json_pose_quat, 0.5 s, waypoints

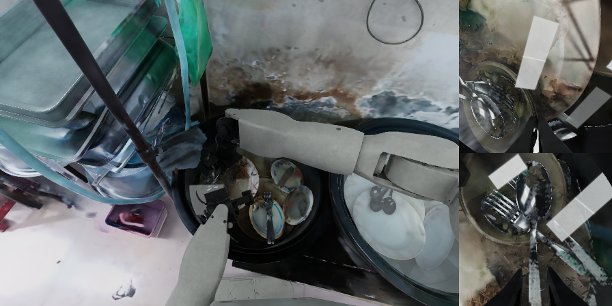R 507 76 798, -19 18 -97, 68 73 0, 23. L 391 86 771, 38 7 -92, -88 -28 -39, 5. Base. Head -3 60. Camera 166 58 1511, 49 -2 -87, -3 -100 0
{"right": {"position": [0.507, 0.076, 0.798], "rotation": [0.121, -0.364, -0.922, -0.050], "gripper": 0.023}, "left": {"position": [0.391, 0.086, 0.771], "rotation": [0.146, -0.789, 0.581, -0.135], "gripper": 0.005}, "base": [0.000, 0.000, 0.000], "head": [-0.051, 1.048]}

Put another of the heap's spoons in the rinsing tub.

{"right": {"position": [0.507, 0.076, 0.792], "rotation": [0.117, -0.367, -0.922, -0.052]}, "left": {"rotation": [0.141, -0.791, 0.581, -0.133], "gripper": 0.002}, "base": [0.000, 0.000, 0.001], "head": [-0.048, 1.049]}
